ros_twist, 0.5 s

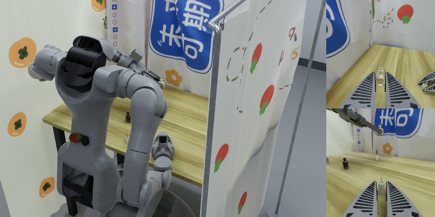R 400 -37 17, 84 48 -25, 50 -87 1, 26. L 587 77 175, 25 -83 -49, -96 -28 0, 26. Camera -967 -812 1278, 71 40 -57, 49 -87 0

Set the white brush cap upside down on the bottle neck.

right_twist: {linear: {x: 0.001, y: -0.001, z: 0.001}, angular: {x: 0.00, y: 0.01, z: 0.00}}
right_gripper: {position: 0.008}
left_twist: {linear: {x: 0.000, y: 0.000, z: 0.000}, angular: {x: 0.00, y: 0.00, z: 0.00}}
left_gripper: {position: 0.000}
